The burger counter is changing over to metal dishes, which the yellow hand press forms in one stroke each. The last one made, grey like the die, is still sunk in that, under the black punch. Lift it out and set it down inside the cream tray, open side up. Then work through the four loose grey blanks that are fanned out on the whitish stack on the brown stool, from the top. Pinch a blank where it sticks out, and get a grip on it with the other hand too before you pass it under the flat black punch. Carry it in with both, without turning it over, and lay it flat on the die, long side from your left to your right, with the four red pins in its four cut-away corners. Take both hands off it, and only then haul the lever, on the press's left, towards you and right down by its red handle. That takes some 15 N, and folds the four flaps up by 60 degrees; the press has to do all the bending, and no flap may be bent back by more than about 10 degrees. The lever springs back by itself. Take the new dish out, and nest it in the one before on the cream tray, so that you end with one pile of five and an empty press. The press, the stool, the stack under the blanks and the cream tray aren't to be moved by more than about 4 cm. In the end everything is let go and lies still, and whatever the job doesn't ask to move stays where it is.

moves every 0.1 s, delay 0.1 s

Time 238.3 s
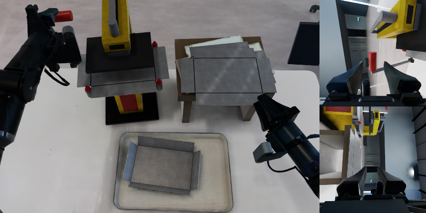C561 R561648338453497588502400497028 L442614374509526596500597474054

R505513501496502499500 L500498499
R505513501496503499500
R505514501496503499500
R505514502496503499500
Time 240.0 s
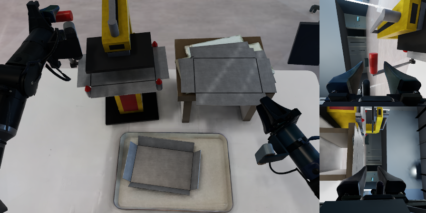C561 R563651337455500589501400500028 L443615377509527596501596473054

L501505521502500500464
L501501511502500500478
L500501505501500500493
L501503501499500500493
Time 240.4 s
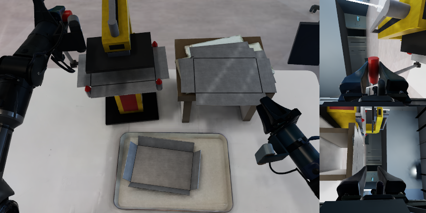C561 R563651337455500589501400500028 L443616383509526596502596473025

L501504497498500500493
L503511482492500499490
L505519468485500498490
L506532451478500498490
L507542441473500497504
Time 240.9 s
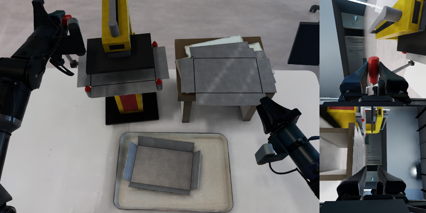C561 R563651337455500589501400500028 L444618378509533594503594467025

L507553441470500498500
L506562443468500498490
L505569446467500499490
L504576447465500500504
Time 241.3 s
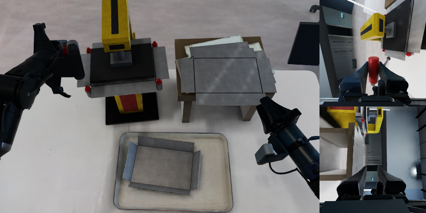C561 R563651337455500589501400500028 L445626360510552585505585447025

L502582449463500501500
L501585451462500502490
L499595444457500503490
L498607434450500504490
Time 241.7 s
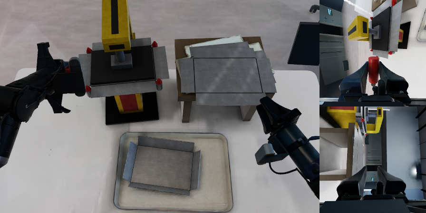C561 R563651337455500589501400500028 L446633352512563577506576436025

L496618425447500506490
L493622419447499508504
L489625416446499509500
L485624414446500511490
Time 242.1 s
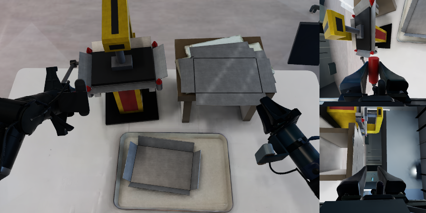C561 R563651337455500589501400500028 L447649340512578561508560421025

L484607423452501511490
L483586429458502510490
L483565438464503510490
L483553440467503509504
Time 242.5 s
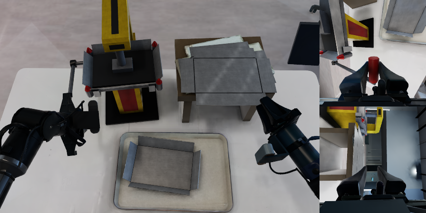C561 R563651337455500589501400500028 L448670333510590543508542410025

L484550445469503508500
L486548450470503507490
L487547455471503506490
L488544459473503505504
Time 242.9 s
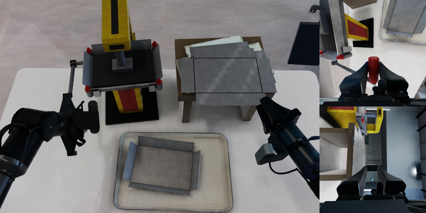C561 R563651337455500589501400500028 L448670333511590543508542410025

L490543464474503504500
L491542468476503503490
L492542471477502503490
L492540474479502503504
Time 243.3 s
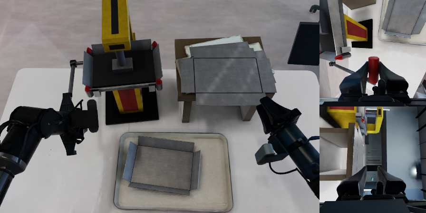C561 R563651337455500589501400500028 L448670333513591540509539408025

L492540474480502504500
L492540474480502505490
L492540474480502505490
L492540474481502505504
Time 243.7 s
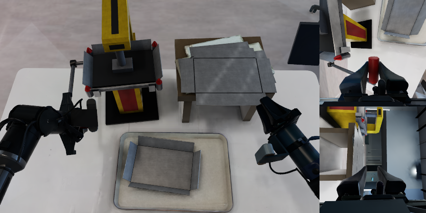C561 R563651337455500589501400500028 L448670333514591539509538408025

L492540474481503505500
L492540474481503505490
L492540474481502505490
L492540474481502505504
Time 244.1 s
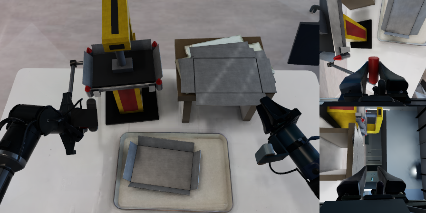C561 R563651337455500589501400500028 L448670333514591538509537408025

L492531478485502505500
L493523482488502505490
L493503491496502505490
L495484500504502504504
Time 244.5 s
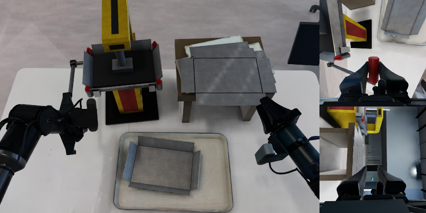C561 R563651337455500589501400500028 L448670333514591538509537408025

L496467509511502504500
L496451519519501504490
L496448521521501504515
L497452523521501503515
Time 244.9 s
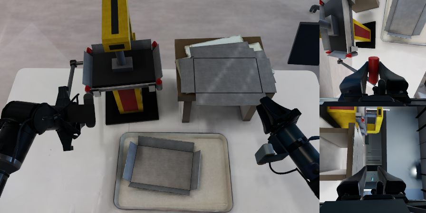C561 R563651337455500589501400500028 L448661335513588546509545411027

L498470518515501502510
L500487506507501502500
L513496501
L526498501
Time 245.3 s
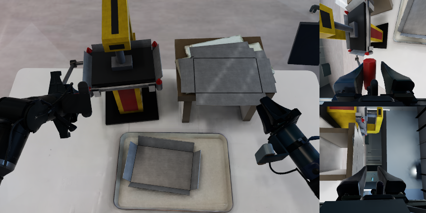C561 R563651337455500589501400500028 L448652341513580559509558419039

L540499505
L547503509499501501500
L543509516498502499484
L536512520498503498484
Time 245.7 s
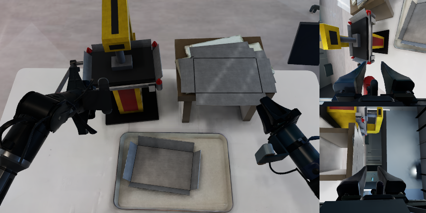C561 R563651337455500589501400500028 L460650343514579560508560420035

L529514525499504498492
L528512528502504496500
L524509522502504496500
L519506516502503497500
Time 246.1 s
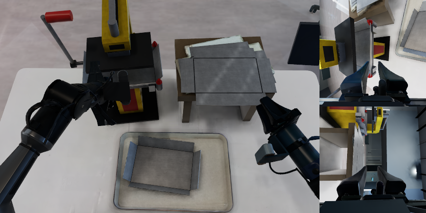C561 R563651337455500589501400500028 L468655350516580558508558419024

L512503509502503499500
L508500504
L505500502
L504500501
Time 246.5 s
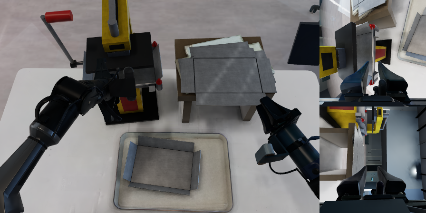C561 R563651337455500589501400500028 L472656354519579559508558419024

L504500501
L504500500
L504500500
L502500500
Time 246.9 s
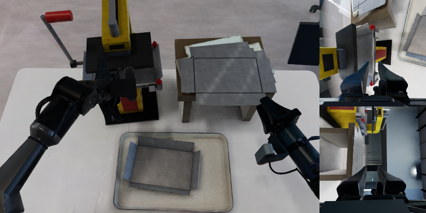C561 R563651337455500589501400500028 L473656354520578559507559420024

hold
hold
hold
L501505504497500499500
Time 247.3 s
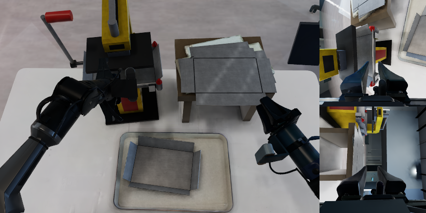C561 R563651337455500589501400500028 L473656354520578559507559420024

L503508509495500499500
L504514513493500499500
L502519514491499499500
L501519512493499500500
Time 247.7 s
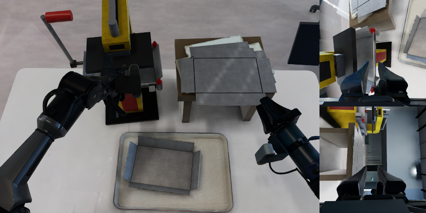C561 R563651337455500589501400500028 L476659357522580556506556417024

L500517510496499500500
L499511505498499500476
L498505503499499500476
L497502502500499500490
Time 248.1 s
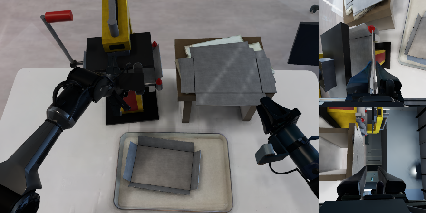C561 R563651337455500589501400500028 L477664360522583552507552415006

L496501500
L497501500
L497501500
L497497500
L497492500
L497482499498500500499
L497472499
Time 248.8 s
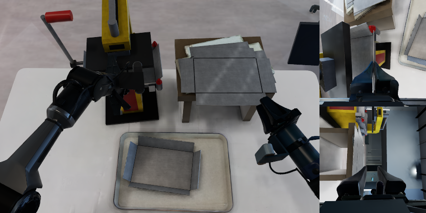C561 R563651337455500589501400500028 L477664360522583551507551414002

L497468499
L497465500
L497471498
L498479498
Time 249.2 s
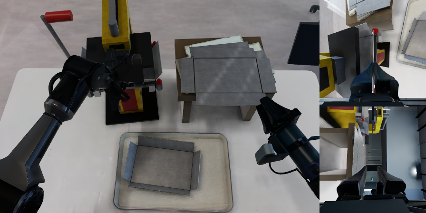C561 R563651337455500589501400500028 L477658360521585548507548412002

L500485489502500499499
L502486480503500499499
L503486464503500499499
L504488450503499498499
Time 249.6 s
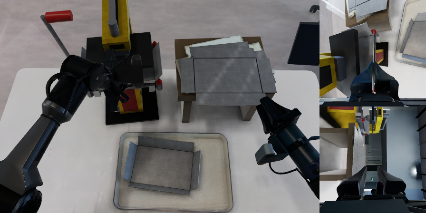C561 R563651337455500589501400500028 L477657356521586547506547412002

L504488444503499499498
L504489442504499499498
L505490442504499499498
L505492442503499498498
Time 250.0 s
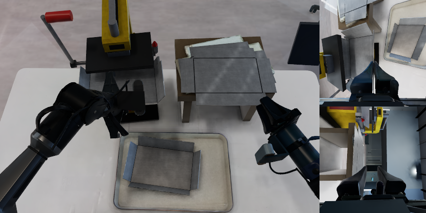C561 R563651337455500589501400500028 L479656337521586546506546411002

L505492447503499498498
L504493451503499499498
L505499459503501499498
L506503467504502499498
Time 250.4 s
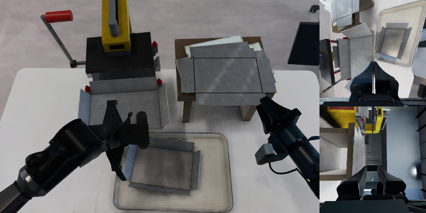C561 R563651337455500589501400500028 L481656319522586546506546411002

L512515472504507498498
L518524473504510498498
L525533475504512497498
L529538477503512496498
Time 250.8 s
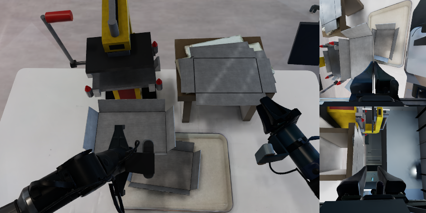C561 R563651337455500589501400500028 L485665307524587543498545411002

L530540482502511496498
L531542486501510497498
L529539492500507498498
L526535496500505498498
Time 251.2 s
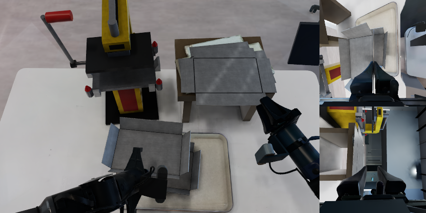C561 R563651337455500589501400500028 L493681299529588539488543411002

L520531499501503497498
L515530501501502497498
L509524502502502498498
L506519502502502498498
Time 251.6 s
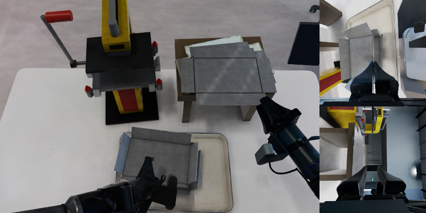C561 R563651337455500589501400500028 L498692298530588536486542410002

L505508502503502498498
L504501502502501498498
L504497503502501498498
L503496502502501498498
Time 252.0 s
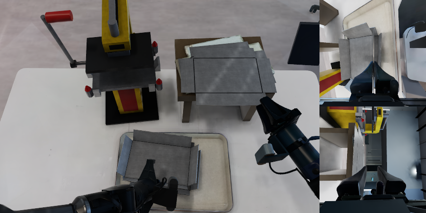C561 R563651337455500589501400500028 L498698298530588536486542410002

L503495502502501498498
L503496502
L502496502
L502497501
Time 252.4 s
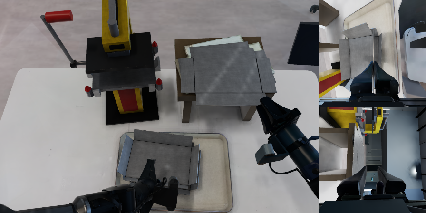C561 R563651337455500589501400500028 L499698298531588537486543411002

L501497500
L501498500
hold
L500498500
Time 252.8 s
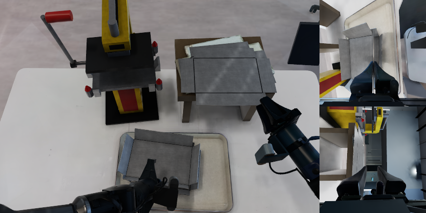C561 R563651337455500589501400500028 L499698298532587537486543411002

hold
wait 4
R500504501 L501503500
R499508502 L501505500
R498520505 L502512500
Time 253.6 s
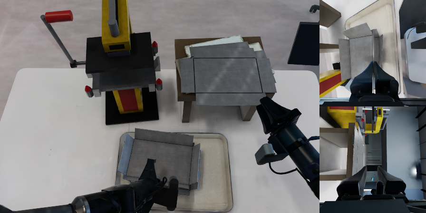C561 R563652338455500589501400500028 L499697298533587537486544411002

R498529507500499500500 L503519500
R497533507 L503524499498500501498
R497531507501500499500 L503526499
R497522508 L502522499
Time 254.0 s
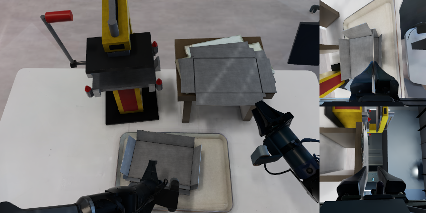C561 R563661340454501589501400502028 L500702298533587537486544411002

R498514509 L501518500
R499507514 L500511501499499501514
R499503518 L499508501499499501511
R499500519 L498506500499499502507
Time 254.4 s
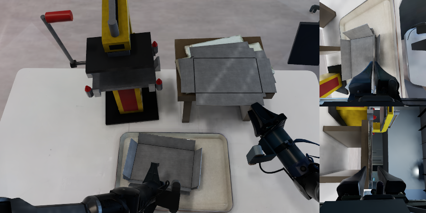C561 R563667343455502589501400502028 L501705298534586537486543411009

R499498518 L497507501499498502500
R499498512 L495502499499498502500
R499498507 L493497497499498502500
R499498504501500499472 L490486494
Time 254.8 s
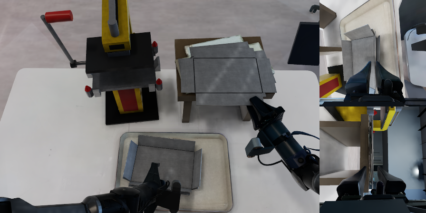C561 R563667347455501589501400502028 L502705298535586536486543411013

R499497503501500499472 L487476491
R499497503501500499486 L491475497499499498517
R500501502 L497477504499500493517
R500496501 L505479512502503488509
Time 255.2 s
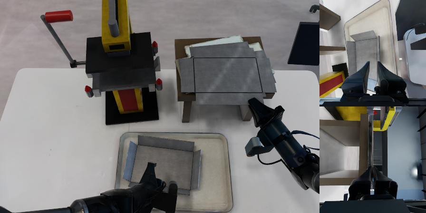C561 R563667348455501589500400501002 L500698296537585537485545412025

R500492501 L510477519504505484500
R500484497 L513475523508506482500
R500477493501500501499 L513475524511507482500
R499478487502501501499 L514475525515506483500
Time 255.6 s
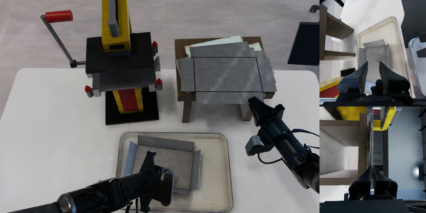C561 R563665348455503589500400503002 L504688303554575539488553416029

R497479482503501501499 L514475526518505484500
R488479478504502501499 L513476525519503487500
R489481484505501502499 L508485518514500492500
R486480485506503502499 L507487520515499494500
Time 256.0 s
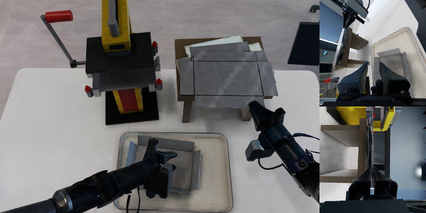C561 R561664343457506590499400506002 L510678310571553547493571430029

R478478489506503502499 L508487523518498495500
R470476491506504502499 L511483527523498496500
R472477496507504502499 L511481530526495498500
R477477499507504503499 L512478531527493499500
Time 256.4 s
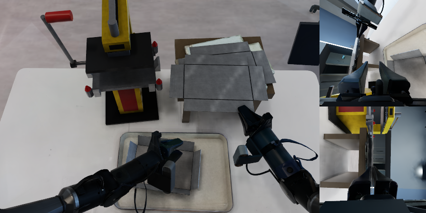C561 R553663340459507591499400507002 L514672316574538555498584445029

R488477501508503503499 L514475531528490500500
R495477502508502503499 L514474531529488501500
R498477502508501502499 L512477528527486503500
R499477502508500502499 L510480526524485504500
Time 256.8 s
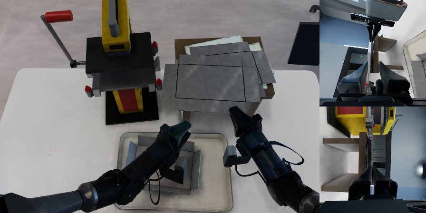C561 R548663339462507592499400508002 L520661327569513571503598480029

R499478502508500502499 L507487520517487504500
R499477502508500503499 L504493515511490503500
R499479501507500502499 L501501508504494502500
R500483500506500502499 L501505505500497501500
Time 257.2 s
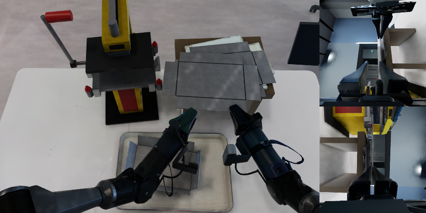C561 R548661340462505592499400505002 L523655333560498580501600502029

R500489499504500501499 L500507503
R500495499 L501507502
L501507502
L501508502
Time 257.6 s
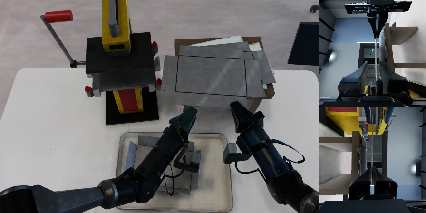C561 R547657340462501592500400501002 L523655333560497580501600503029

L500507502
L500504501
hold
hold
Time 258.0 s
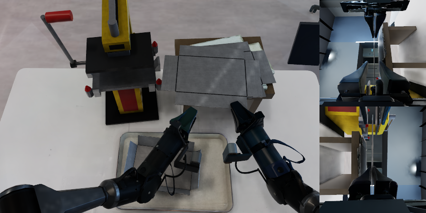C561 R547657340462500592500400501002 L523656333559498581500600502029

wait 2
L501501503
L501501506
L500501514
L500501520
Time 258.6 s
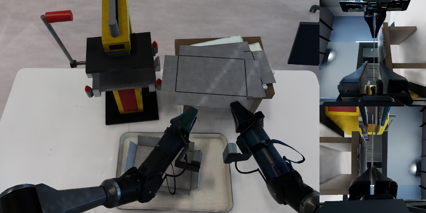C561 R547657340462500592500400501002 L523657334559499581500600501029

L500501523
L501500521
L501500514
L501500508
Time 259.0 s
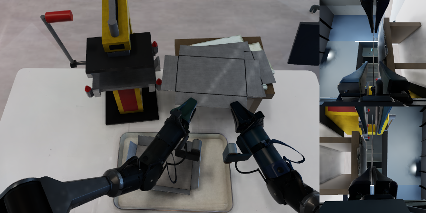C561 R547657340462500592500400501002 L523657341558499581501600501029

L500500503501501501470
L500500502501501501470
L500500501501501501484
hold
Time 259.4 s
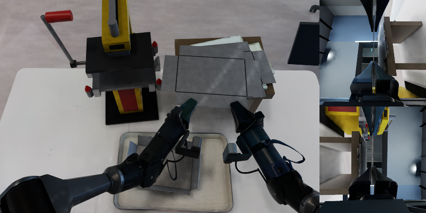C561 R547657340462500592500400501002 L524657342559499581501600501002

R499500500 L498500501
R497500500 L496500501
R488500499500498501499 L487500499501499501499
R479500499 L478500497501498501499
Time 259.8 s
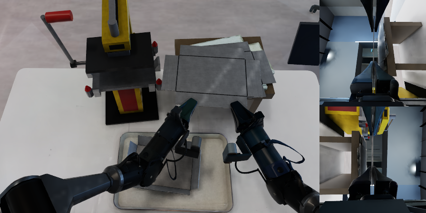C561 R547657340462500593500400500002 L523657342559499581501600500002

R463499498500496501499 L462500495501496501499
R451498498500494501499 L451499494501495501499
R441496497500493500499 L440498493501494501499
R436496497501493501499 L434498492502493501499
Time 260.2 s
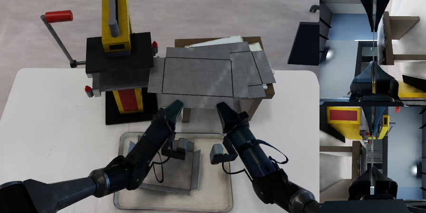C561 R536657340459501591500400501002 L512657341556500583501600499002

R432496496501493501499 L431498491502493501499
R431496496501493501499 L431499491502493501499
R432495496501493500499 L431498491502493501499
R432495496501493500499 L432498492502493501499
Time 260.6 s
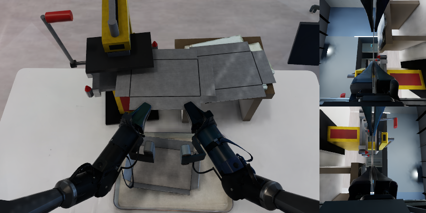C561 R515656340452501588500400501002 L490656340550499586501600500002

R439496501500494501499 L438499497501493501499
R445498505499494501499 L444501502500494501499
R457500514499495501499 L457503511500495501499
R466501521499496501499 L466504519500496501499
